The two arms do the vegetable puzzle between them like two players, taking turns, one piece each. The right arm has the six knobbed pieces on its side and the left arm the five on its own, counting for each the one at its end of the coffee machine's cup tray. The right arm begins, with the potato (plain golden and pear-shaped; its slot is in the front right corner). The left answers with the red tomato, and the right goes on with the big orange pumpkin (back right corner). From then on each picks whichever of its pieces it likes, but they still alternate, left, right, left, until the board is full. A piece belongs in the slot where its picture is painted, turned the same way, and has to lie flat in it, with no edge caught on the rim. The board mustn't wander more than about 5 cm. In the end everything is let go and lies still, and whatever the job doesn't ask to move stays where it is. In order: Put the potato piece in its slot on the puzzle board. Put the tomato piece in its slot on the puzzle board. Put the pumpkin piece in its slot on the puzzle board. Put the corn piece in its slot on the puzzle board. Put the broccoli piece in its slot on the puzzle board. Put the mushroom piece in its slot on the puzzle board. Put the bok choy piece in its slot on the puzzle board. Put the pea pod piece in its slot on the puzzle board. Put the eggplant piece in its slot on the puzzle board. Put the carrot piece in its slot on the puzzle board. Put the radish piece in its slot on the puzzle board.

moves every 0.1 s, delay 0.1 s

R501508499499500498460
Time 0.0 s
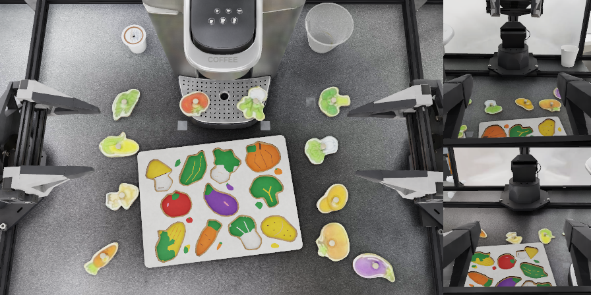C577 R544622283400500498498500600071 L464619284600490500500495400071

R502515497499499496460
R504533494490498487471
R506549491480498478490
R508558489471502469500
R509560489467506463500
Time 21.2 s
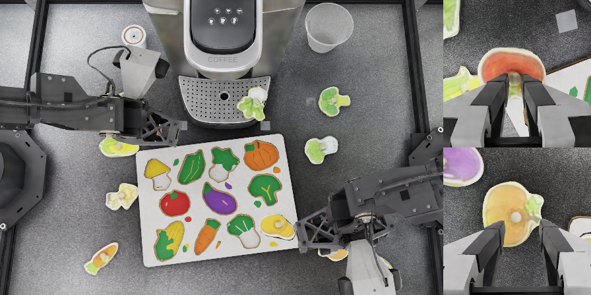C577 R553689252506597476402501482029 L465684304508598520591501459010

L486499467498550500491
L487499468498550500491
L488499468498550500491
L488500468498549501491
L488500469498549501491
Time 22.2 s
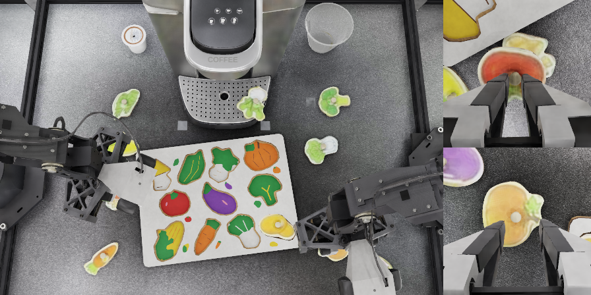C577 R553689252506597476402501482029 L456683278513599493459499409010

L539501495500549502491
L545501502500548502491
L546510503500537501491
L543517498500527500491
L531518494499514500491
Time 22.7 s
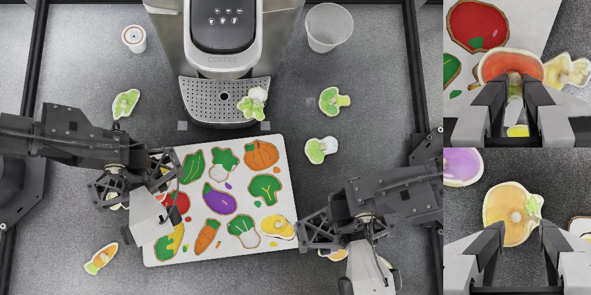C577 R553689252506597476402501482029 L470686276501599488408496461010

L521516493499506499491
L513508494
L508502496
L506499497
L506499498
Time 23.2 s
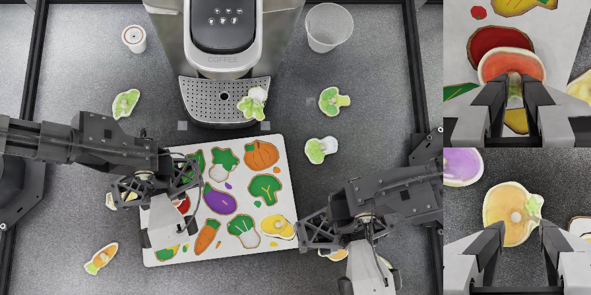C577 R553689252506597476402501482029 L476691274499599487405495469010

L506499498
L506498498
L503499498
L502499499
hold
hold
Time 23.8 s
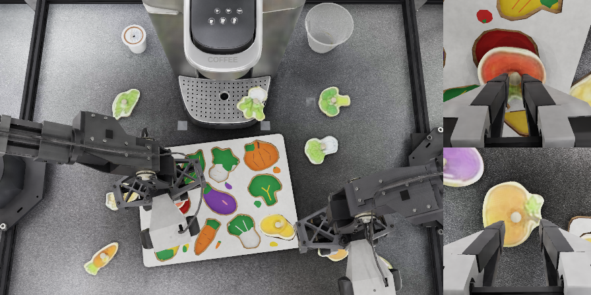C577 R553689252506597476402501482029 L477691274501599487405496469010

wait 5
R500506501 L502506498
R501513501 L504512495
R503516502 L503510494500501500491
R505517503 L503505495
R504514502 L501501498
R503511503
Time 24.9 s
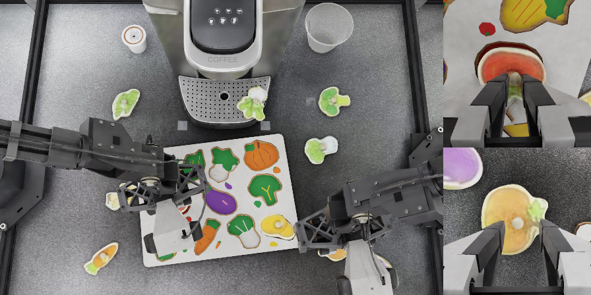C577 R554694252506597475402501482029 L478694272501599487405497470010

R502507502
R502503502
R502502501
R502501501
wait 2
L502500495500502500491
L504500489500503500491
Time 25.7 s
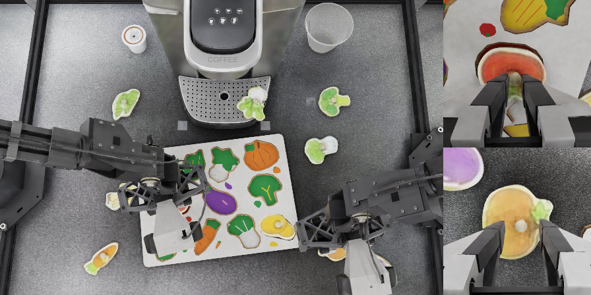C577 R554696253506597475402501482029 L479694272501599487404497471010

L503501490
L501500494
L500500497
hold
L499500498500501500519
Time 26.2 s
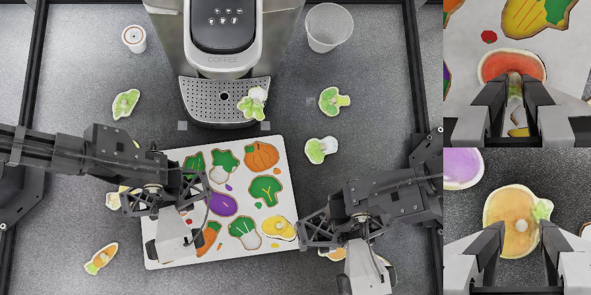C577 R555696253506597475402501482029 L480694270501599487404497473010

L500500499500501500519
L500500499500501500515
L500500501
hold
hold
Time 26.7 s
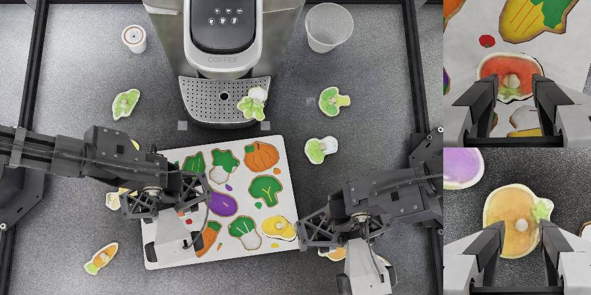C577 R555696253506597475402501482029 L479694269500599487404497473027

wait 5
R500500500500500500472 L500496501
R499500500500500500472 L500493501
R500500499500500500484 L499482503
R500500500500500500491 L498472505499501499500
R500493500500501500491 L491471516498503497500
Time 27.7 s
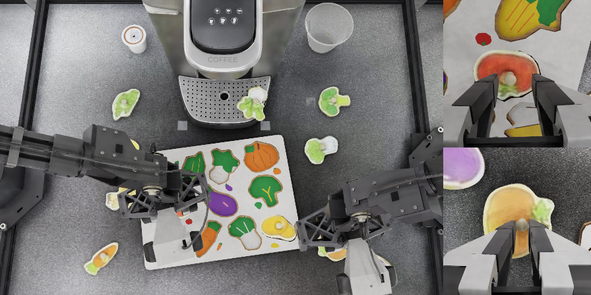C577 R555696253506597475402501482010 L478692269499599487403495474027

R500486500500501500492 L484476525497505497500
R493471507500512499491 L476486532496505498500
R485459515500522498491 L472494533496506499500
R470467534500536497491 L471498533496506499500
R460481548500545496491 L471499532495507499500
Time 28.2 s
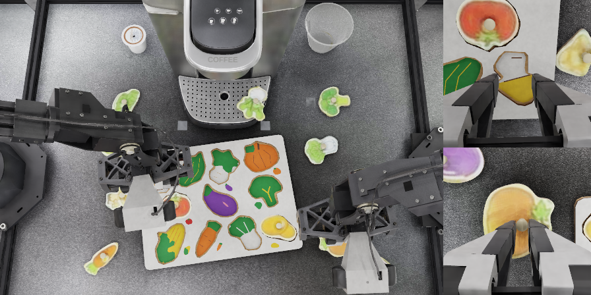C577 R553687257505597475400505500010 L471685281501598482401499485027

R455492556499550496492 L470500531495506500500
R456496556498551496492 L469500531495506500500
R454498556497550496491 L470501531496505501500
R452500558497549497491 L469502530496503501500
R456508551497537498492 L473506524497501501500
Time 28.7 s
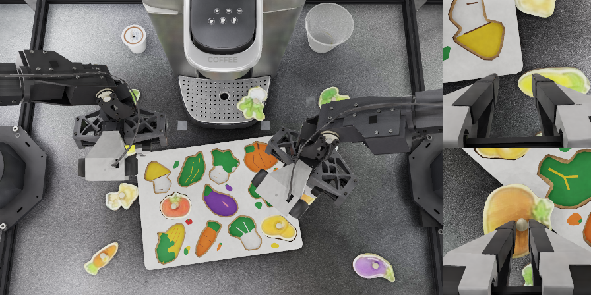C577 R536684280494597475429514569010 L460685295501597475400500497027

R460516542498525500492 L475509519
R471516526499513501492 L483511508
R479513515500505502492 L490510502
R486505507500502502491 L494507499
R490500504 L495505497
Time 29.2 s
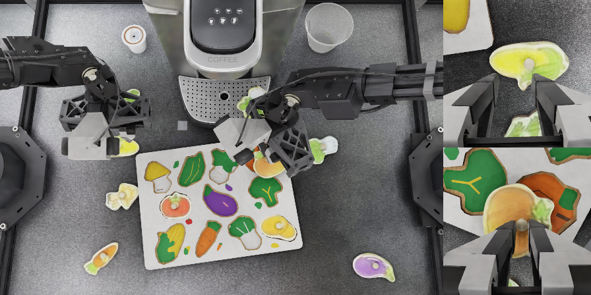C577 R525692293490596475453517586010 L453687302501597474400501498027

R493497503 L494504497
R493496502 L494504497
R493495502 L495503498
R493495502 L495503497
R495496503 L496503499
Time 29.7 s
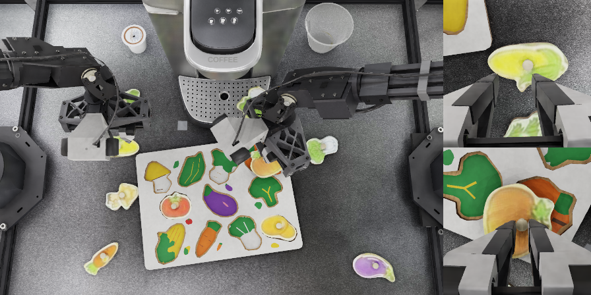C577 R523692294489596475453517587010 L453688301501597474400500498027

R497498502 L498502499
R498498501 L498502500
hold
hold
hold
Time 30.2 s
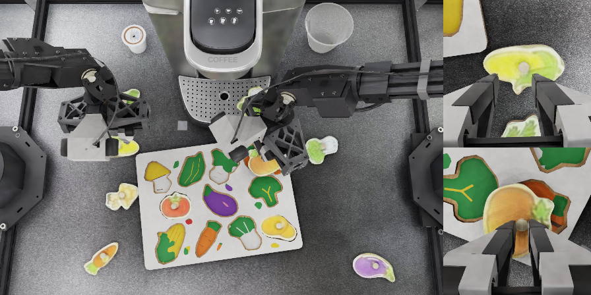C577 R522691294488596475453516587010 L452689301500596473400499497027

hold
R498505503 L498507500
R496510507500501502492 L496513500
R496510507 L496516500
R499508505 L495517499
R501505501 L497513500
R502504500 L497510500
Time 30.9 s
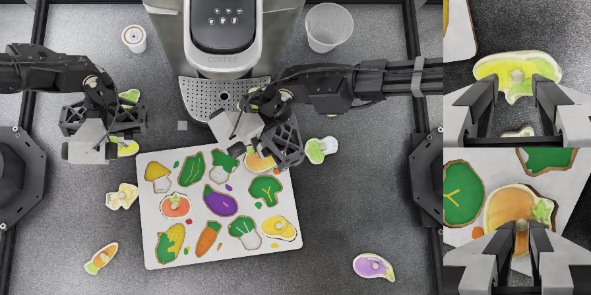C577 R521693296485596476453515587010 L450694301500596473400499498027

R501503500 L499506500
R501502499 L499503500
R502503500
hold
hold
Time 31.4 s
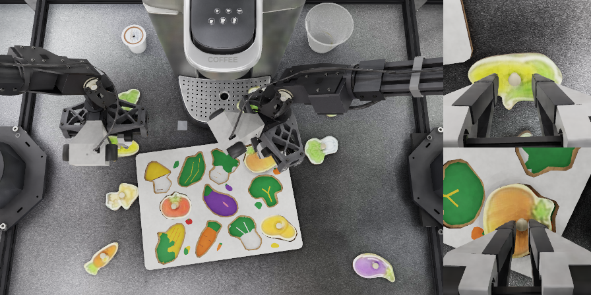C577 R521694296485596476453515587010 L450696301500596473400499497027

hold
R500501505500502499492
R497501510500503499492
R497501510
R498500508
R500500506
R499500505
R500501506501502500520
R500501505501502500520
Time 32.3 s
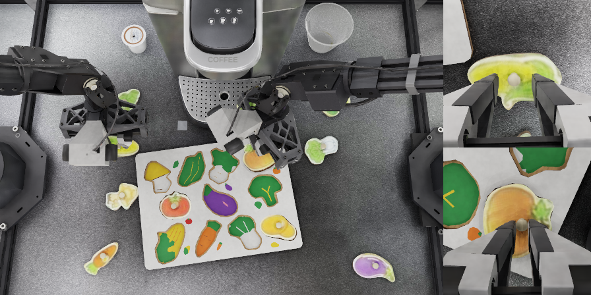C577 R520694298486596475454516588011 L450696301500596473400499497027

R499500504500501500515
hold
R499499497
R499499497
R499499498
R499499498
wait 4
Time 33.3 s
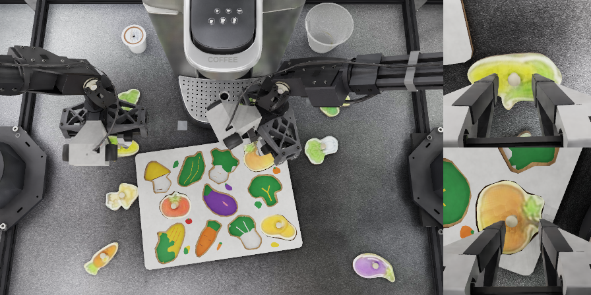C577 R520694299485596476456515589028 L450696301500596473400499497027

hold
R501496499 L500500500500501500472
R500491499 L500500500500501500472
R503481500501497501500 L501500500500500500485
R506471500502493501500 L500500500500500500491
R519473499502486502500 L501492500500500500491
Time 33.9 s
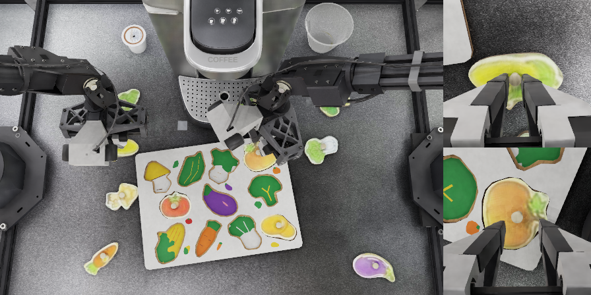C577 R521691299487596475454516587028 L450696301500596473400499498010

R533479498503481502500 L500486500500500500491
R543488498503478502500 L506470495501491499491
R548497499502476501500 L513458489502482498491
R548501502502475501500 L521465473503475497491
R547503503502474502500 L528478460504471497491
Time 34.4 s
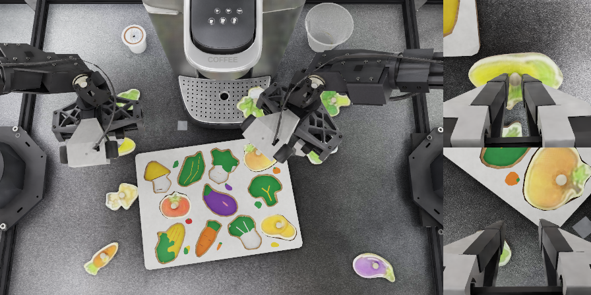C577 R534684297490596475425510566028 L450688298502597474402497481010

R543503510502475501500 L530489456504471496491
R539504515501477501500 L527495457504471497491
R534505524500479500500 L525497461504472497491
R529505529500479500500 L524498463503473497491
R523504534500479500500 L525497464503475497491
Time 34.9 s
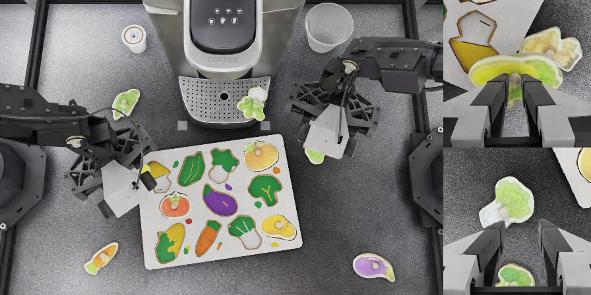C577 R549684303496597475405504530028 L461684281513598485423501436010

R519504537500479500500 L527496464503475498491
R515504541500481501500 L529498460504476498491
R515504543499483500500 L531499457504477498491
R515508538499490499500 L531507458503483498491
R514511532499496499500 L530514461502488498491
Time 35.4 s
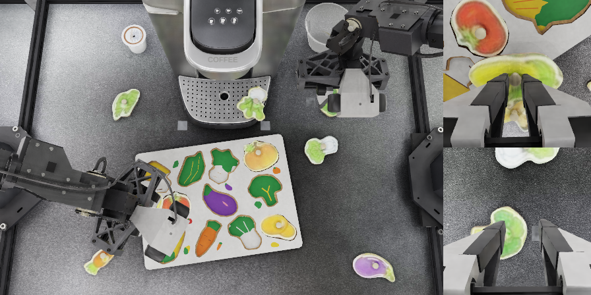C577 R555684319501597474400500498028 L470686265515599498456505410010

R511512518 L524514472501494497491
R508512507 L518512481500499497491
R505508502 L513504489
R505507500 L510498493
R506505499 L509495494499500497491
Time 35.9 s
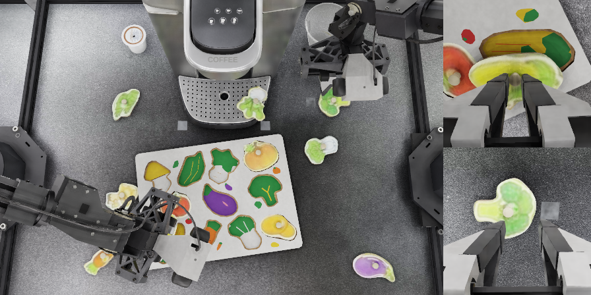C577 R557687326501597475400499495028 L476693257515599501463506407010

R506504498 L508495495
R506504498 L507494495499500497491
R506504498 L506495495
R506504498 L505496496
R505502499 L504495497
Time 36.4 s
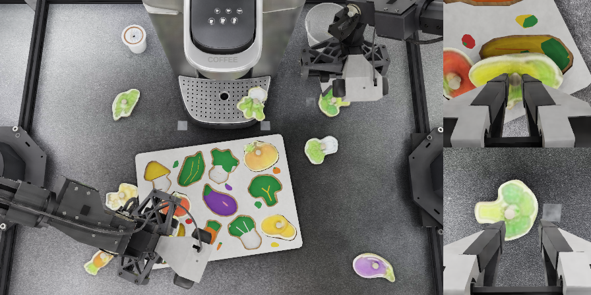C577 R557688325501597474400500495028 L477692256516599501464507407010

R503501500 L503497499
L501498500
hold
hold
hold
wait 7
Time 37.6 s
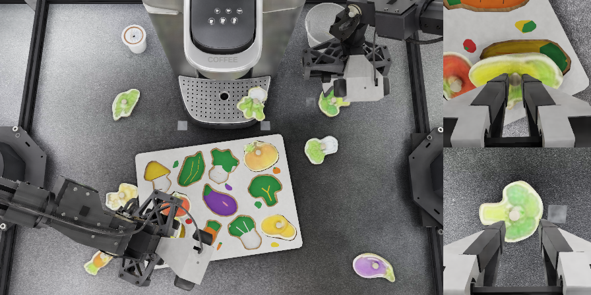C577 R558689325502596473400501496028 L478691256518598500464507407010

R501507501 L501505497501502500491
R504514503 L503510494
R504517502 L502511494500502500491
R504517500 L501510496
R502514498 L499507498
R501510499 L498507499
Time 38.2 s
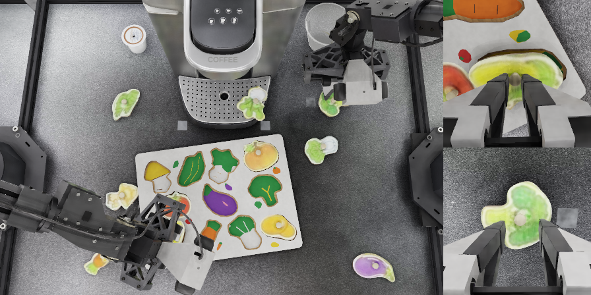C577 R560694326503596473400501496028 L479693254520598500462507408010

R501505499 L498507500
L498507501
L498506500
L498507500
L498504500
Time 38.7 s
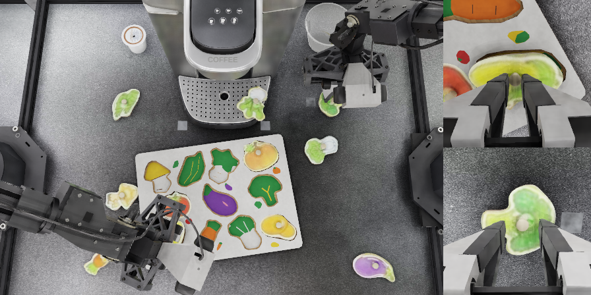C577 R560696325503596473400501496028 L479693254519598500462507408010

L499503500
L500501495500502501491
L501500489500504500491
L502499490500503500491
L501499494
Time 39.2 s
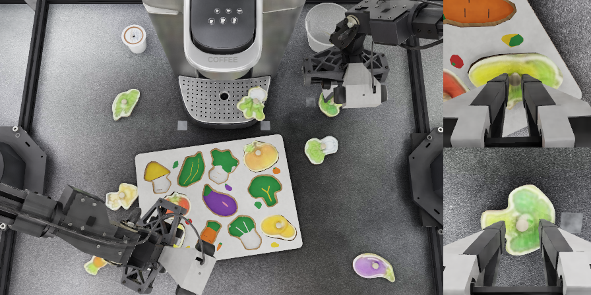C577 R560696325502596473400501496028 L479694252518598500460507408010

L500499497
L500499498
L500499498500501500519
L500499498500501500519
L499500498500501500515
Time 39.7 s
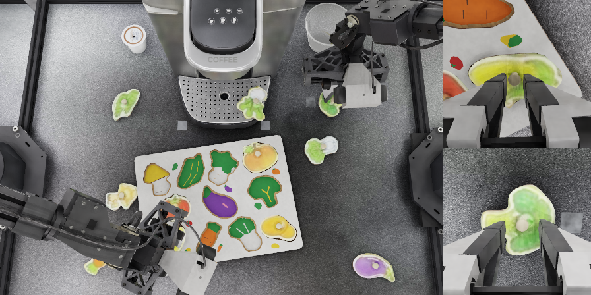C577 R560696325502596473400501496028 L479694251518598499459507409019

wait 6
L500500502
hold
hold
R499500500500500500473 L500497501
R500500500500500500473 L500494501
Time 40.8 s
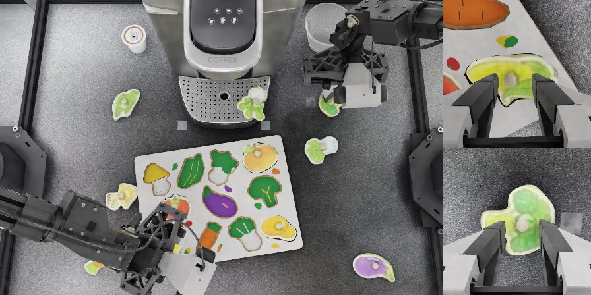C577 R560696325502596473400501496022 L479694251518598499459507409028

R500500500500500500485 L499485502500499500500
R499500500500500500491 L499476502499498499500
R499492500500501500491 L494473510498495498500
R500484500500501500491 L487476517497492498500
R492469492502512500491 L479485525497490498500
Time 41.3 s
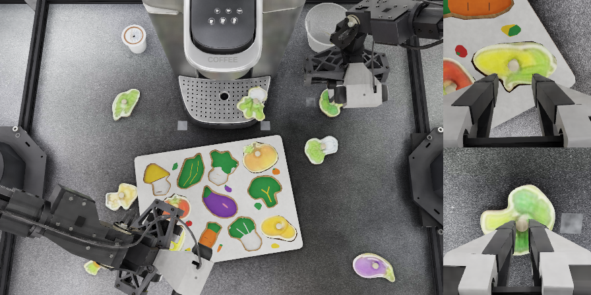C577 R560695325502596473400501495010 L478688252519598499461506408028

R484459484503522501491 L475493528497488499500
R470469466504532502491 L475498528496488498500
R461483451504537502491 L474501529496488499500
R460495446503538501491 L473502528496488499500
R462499448503537501491 L474502528497488498500
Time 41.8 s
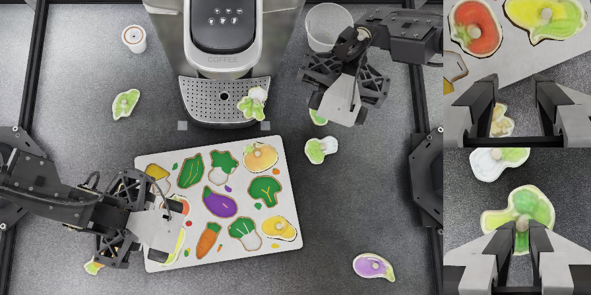C577 R551683314491598480409500541010 L468684264522597497476502403028

R466501453503535500491 L474503527497490498500
R467501456504533500491 L473505526498492499500
R466501456504530500491 L476509522499495501500
R464503455504528499491 L479513517
R462510458503522500491 L485514510
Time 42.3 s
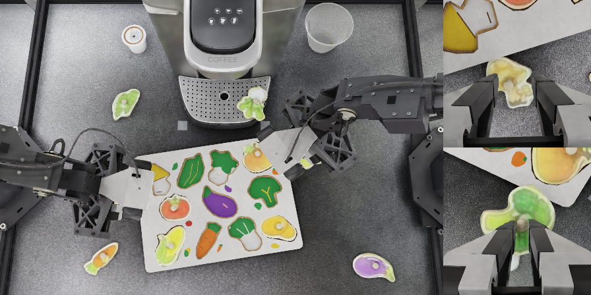C577 R537684293486599493446498584010 L458685274525597497488500401028

R462517462503516501491 L490512505
R470518475502508502491 L494509502
R478516484 L495507501
R485508493 L495506501
R490502497 L495506501
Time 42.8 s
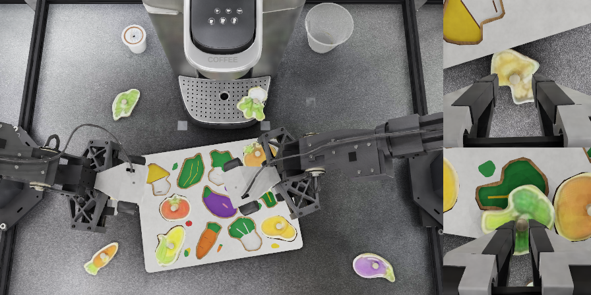C577 R527691282487599499463496593010 L457687276526596496488500401028

R492499498 L495506501
R492498497 L496505502
R493498498 L497503501
R493497497 L498501501
R496498497
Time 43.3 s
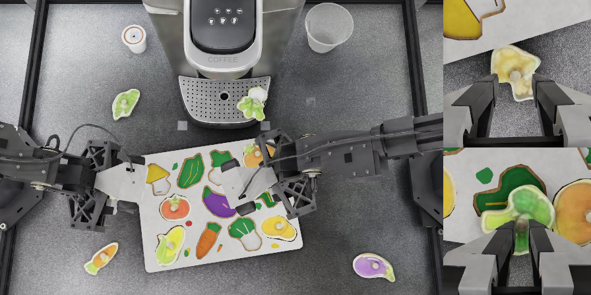C577 R526692281486599499463495593010 L455689276524597497489499401028

R497499498
hold
hold
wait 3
R498505498500499500491 L499506500
R497511497500498501491 L498512499
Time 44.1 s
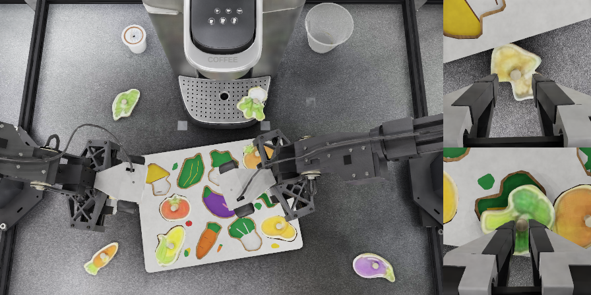C577 R525692281485599499463495593010 L455689276524597497489499401028

R497509497 L498516499
R499505496 L497516499
R502504497 L497513499
R502503498 L498510499
R501502498 L499506499
